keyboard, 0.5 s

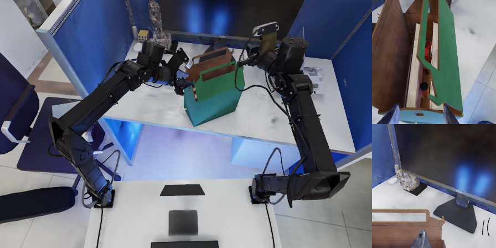R 212 473 577, -39 23 89, 91 0 41, 0. L 14 579 524, 76 55 36, 43 0 -90, 40. Camera 858, 1 86 50, 100 -1 0

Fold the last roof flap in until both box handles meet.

R> f2 s1 k1 L> a18 r15 w26 z48
